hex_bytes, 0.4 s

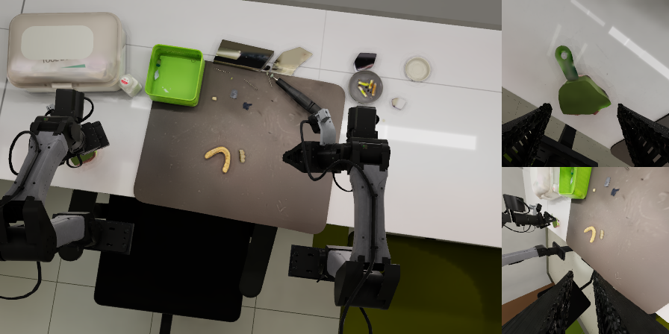R 87 1136 174, -75 65 9, 66 75 9, 29. L -436 1283 224, -15 99 2, 90 13 41, 93. Camera 1337, 0 99 13, 100 0 0

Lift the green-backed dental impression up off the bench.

800800800800800800AF17ED7EF8827EC8087FF000
